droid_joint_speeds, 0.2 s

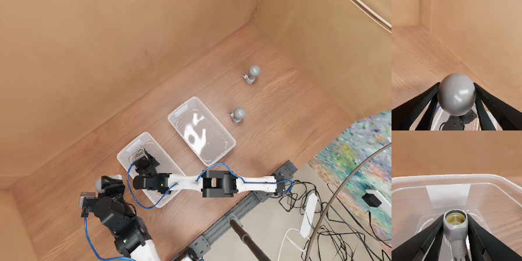R joints 53 154 113 6 53 26, 495 157 48, 94 -11 -34, -10 -99 5, 38. L joints 4 79 64 -17 -9 -38, 422 300 278, 84 20 -51, 47 -75 47, 58. Camera 228 24 1026, 20 -14 -97, -61 -79 -1

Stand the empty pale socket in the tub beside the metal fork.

[0.00, 0.08, 0.03, 0.03, 0.01, 0.02, 1.00, 0.01, 0.00, 0.02, -0.01, 0.01, 0.00, 0.82]
